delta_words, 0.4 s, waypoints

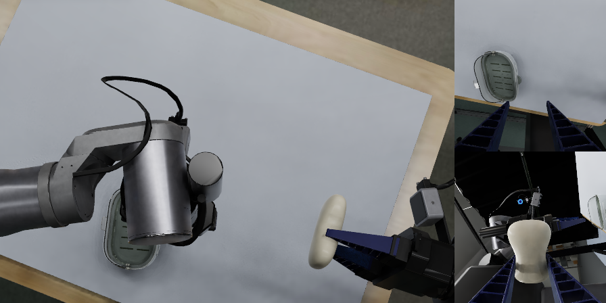R 124 866 59, -92 -14 36, -22 96 -20, 44. L -76 988 89, 0 100 -2, 99 0 -10, 57. Camera 1125, 0 98 19, 100 0 0

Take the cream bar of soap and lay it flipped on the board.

R left 1 away 1 tipaway 0 close 14 L right 19 up 36 away 13 tipnear 7 tipright 20 open 5
